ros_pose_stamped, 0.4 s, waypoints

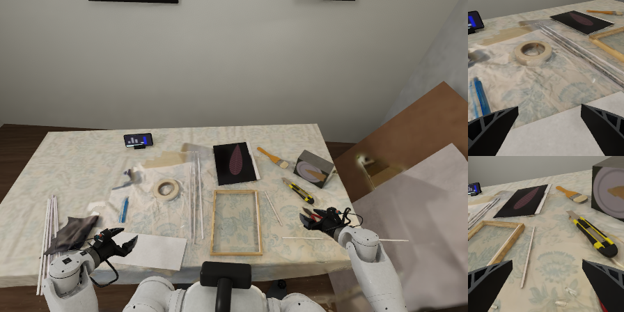R 398 -320 126, 70 50 -50, 44 -86 -25, 80. L 260 422 124, 77 -29 -57, -36 -93 0, 80. Camera -88 -28 1056, 65 4 -76, 7 -100 0
right_pose: {position: {x: 0.3982, y: -0.3199, z: 0.1259}, orientation: {x: -0.855, y: -0.142, z: -0.448, w: 0.219}}
right_gripper: {position: 0.0800}
left_pose: {position: {x: 0.2601, y: 0.4223, z: 0.1238}, orientation: {x: 0.872, y: -0.163, z: 0.455, w: 0.082}}
left_gripper: {position: 0.0800}

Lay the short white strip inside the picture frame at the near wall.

right_pose: {position: {x: 0.4735, y: -0.1955, z: 0.0578}, orientation: {x: -0.944, y: -0.177, z: -0.236, w: 0.146}}
